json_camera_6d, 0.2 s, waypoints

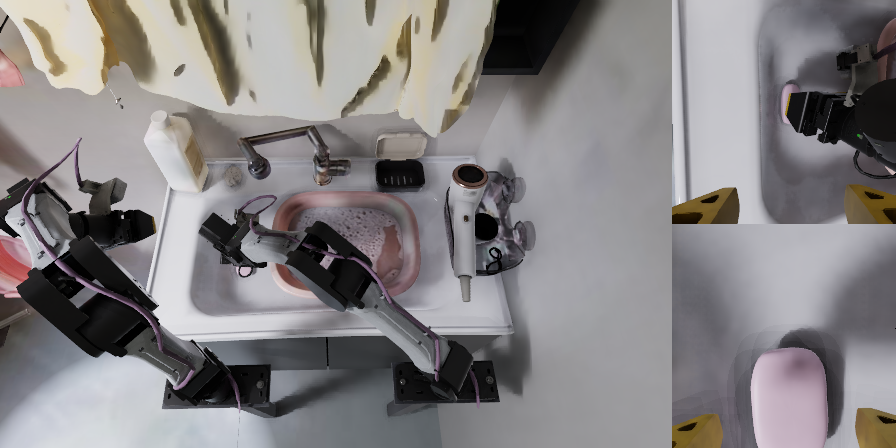R -235 78 1068, -19 12 97, 98 7 18, 58. L -394 14 842, 42 3 91, 88 -24 -40, 46. Camera 907, 1 -47 -88
{"right": {"position": [-0.235, 0.078, 1.068], "rotation": [0.045, -0.990, 0.131, 0.981, 0.069, 0.183], "gripper": 0.058}, "left": {"position": [-0.394, 0.014, 0.842], "rotation": [-0.209, -0.970, 0.126, 0.883, -0.242, -0.403], "gripper": 0.046}}

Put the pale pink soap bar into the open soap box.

{"right": {"position": [-0.237, 0.090, 1.086], "rotation": [0.039, -0.991, 0.130, 0.983, 0.061, 0.172], "gripper": 0.058}, "left": {"position": [-0.393, 0.014, 0.842], "rotation": [-0.203, -0.970, 0.132, 0.880, -0.240, -0.409], "gripper": 0.045}}
